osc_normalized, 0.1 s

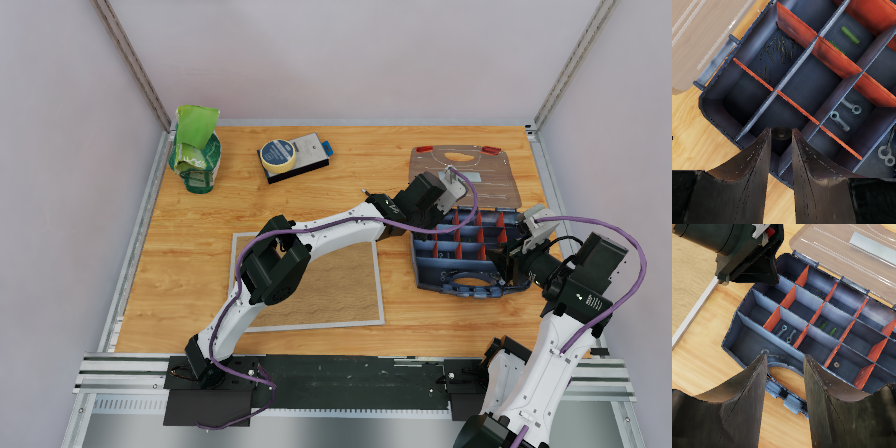R 208 -291 225, 79 47 -40, 51 -86 1, 30. L 339 -194 97, 42 -61 -67, -82 -57 -1, 14. Camera -155 14 969, 49 2 -87, 1 -100 -2

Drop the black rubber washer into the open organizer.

[0.000, 0.000, 0.000, 0.000, 0.000, 0.000, 0.32, 0.000, 0.002, 0.001, 0.000, 0.000, 0.000, 0.33]
